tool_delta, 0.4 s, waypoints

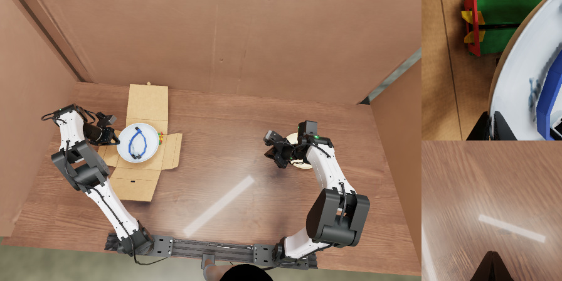R 247 796 327, -52 82 25, 53 8 84, 0. L -393 850 404, 44 89 10, 90 -43 -11, 4. Camera 932, 2 90 44, 100 -2 0

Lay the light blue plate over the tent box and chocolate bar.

R500500500 L498498505501504502496
